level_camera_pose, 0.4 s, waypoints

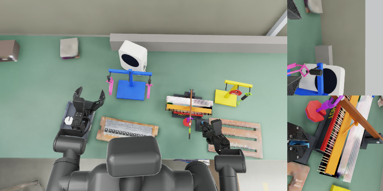R 358 1238 335, -20 71 68, 96 -1 29, 10. L -253 1066 491, 16 24 96, 99 -1 -16, 108. Camera 1278, 1 92 38, 100 -1 0
R589809334480571568596499529010 L437767373516524596599499484108

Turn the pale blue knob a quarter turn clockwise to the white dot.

R589809333507567574600500491003
